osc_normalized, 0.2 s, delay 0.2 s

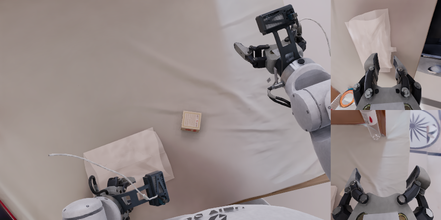R 464 -237 173, 82 13 -55, 14 -99 -1, 126. L 202 131 42, 24 -28 -93, -97 -5 -24, 39. Camera 162 50 1074, 20 -5 -98, -23 -97 0

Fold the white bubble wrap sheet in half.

[0.000, 0.000, 0.000, 0.000, 0.000, 0.000, -1.00, 0.053, 0.118, 0.177, -0.002, -0.004, 0.001, 0.05]
